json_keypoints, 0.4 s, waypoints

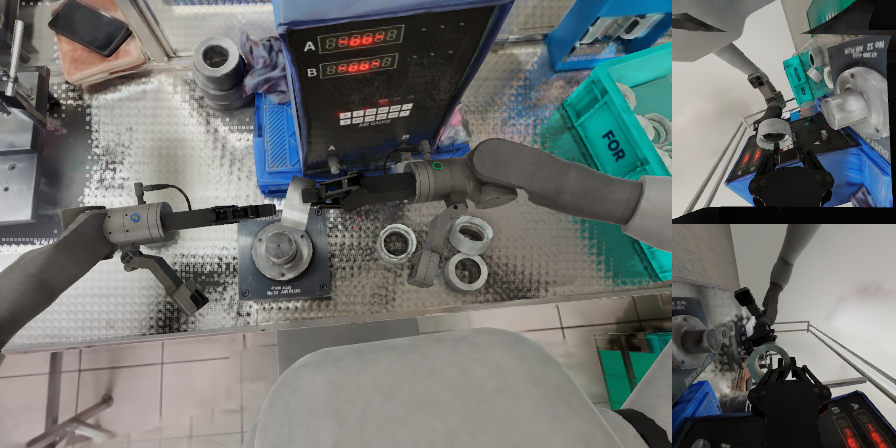R 310 58 259, -5 99 11, -2 -11 99, 12. L 317 120 206, 1 -100 0, 31 1 -95, 28. Camera 131 43 756, 27 -3 -96, -12 -99 0
{"right": {"points": [315.2, -61.3, 245.3, 310.0, 59.6, 242.7, 309.3, 55.9, 274.7]}, "left": {"points": [315.2, 240.3, 206.7, 324.4, 120.4, 183.5, 309.2, 120.1, 229.2]}}

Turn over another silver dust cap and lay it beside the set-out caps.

{"right": {"points": [315.0, -61.4, 245.3, 309.8, 58.9, 248.8, 309.4, 56.6, 268.7]}, "left": {"points": [323.2, 199.8, 204.9, 330.3, 80.0, 180.9, 314.9, 79.7, 226.7]}}
